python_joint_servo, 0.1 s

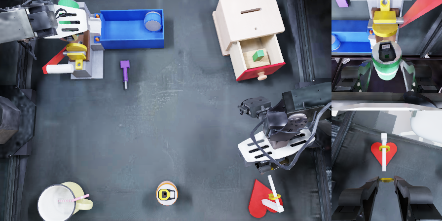R joints 7 -13 40 31 68 68, -139 -230 136, -47 -10 -88, -27 96 4, 24. L joints 27 -14 38 35 57 -81, 224 239 160, 53 0 -85, -1 100 0, 53. Camera -108 3 744, 18 0 -98, -2 -100 0
right.servo_j([0.119, -0.229, 0.695, 0.538, 1.179, 1.187])
right.gripper.move(0.024)
left.servo_j([0.463, -0.251, 0.658, 0.611, 0.989, -1.421])
left.gripper.move(0.053)

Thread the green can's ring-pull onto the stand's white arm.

right.servo_j([0.120, -0.207, 0.711, 0.546, 1.177, 1.191])
right.gripper.move(0.000)
left.servo_j([0.463, -0.250, 0.658, 0.614, 0.989, -1.421])
left.gripper.move(0.012)
